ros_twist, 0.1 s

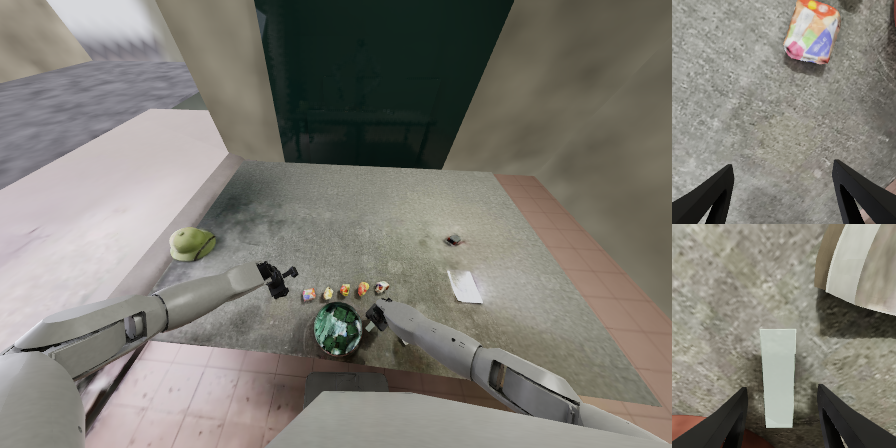R 377 -130 35, 3 -3 -100, -73 -68 0, 48. L 483 323 161, 6 -12 -99, -86 -52 1, 66. Base. Camera 158 60 1047, 63 1 -77, 1 -100 0

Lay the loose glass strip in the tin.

right_twist: {linear: {x: 0.003, y: 0.006, z: -0.023}, angular: {x: 0.01, y: -0.01, z: -0.03}}
right_gripper: {position: 0.048}
left_twist: {linear: {x: 0.000, y: 0.000, z: 0.000}, angular: {x: 0.00, y: 0.00, z: 0.00}}
left_gripper: {position: 0.067}
cmd_vel: {linear: {x: 0.000, y: 0.000}, angular: {z: 0.00}}
